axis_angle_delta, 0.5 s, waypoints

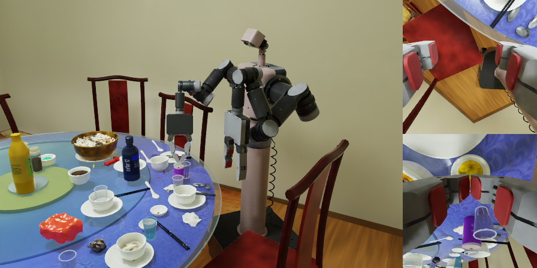R 455 -29 40, 11 30 -95, -93 36 1, 12. L 344 424 169, 1 -1 -100, 3 -100 1, 106. Camera 951 1677 850, -32 -88 -34, -94 34 0

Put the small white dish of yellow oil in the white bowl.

right position: -0.2 0.4 -2.8; rotation: 0.10 -0.04 0.99 1.1; gripper: 1.3
left position: 0.0 0.0 0.0
